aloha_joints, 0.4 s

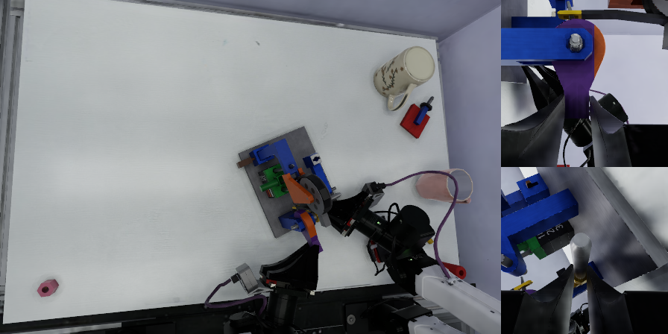R joints 9 90 16 39 -34 81, 279 -135 41, 58 67 -47, -47 -21 -86, 12. L joints -82 115 33 83 -70 -90, 197 -64 115, 97 -22 1, -1 1 100, 24. Camera 297 199 700, 12 -23 -97, -2 -97 23
[-1.439, 2.014, 0.584, 1.442, -1.214, -1.568, 0.29, 0.159, 1.573, 0.286, 0.675, -0.601, 1.412, 0.14]

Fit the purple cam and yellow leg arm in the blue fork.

[-1.436, 2.017, 0.584, 1.447, -1.208, -1.569, 0.53, 0.162, 1.571, 0.283, 0.680, -0.603, 1.415, 0.39]
